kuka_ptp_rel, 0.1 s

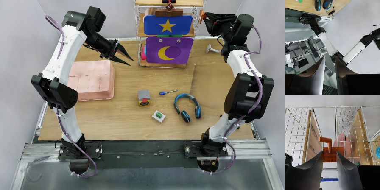R joints -13 97 75 20 -27 90, 523 -316 350, 97 24 -3, -3 1 -100, 25. L joints -21 111 129 -94 44 -71, 291 47 328, -9 -71 -70, 74 -52 43, 18. Camera -167 -19 861, 49 2 -87, -1 -100 -2

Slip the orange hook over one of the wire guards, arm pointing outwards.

R: PTP_REL {A1 0.51, A2 -0.20, A3 -0.20, A4 0.08, A5 0.42, A6 -0.09}
R: GRIP(0.5)
